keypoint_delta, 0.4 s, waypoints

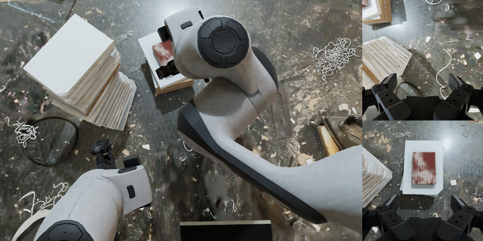R 4 618 289, -16 93 34, 90 0 43, 85. L -153 610 30, -9 94 34, 23 35 -91, 85. Camera 831, 0 97 22, 100 0 0

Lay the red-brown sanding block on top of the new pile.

done
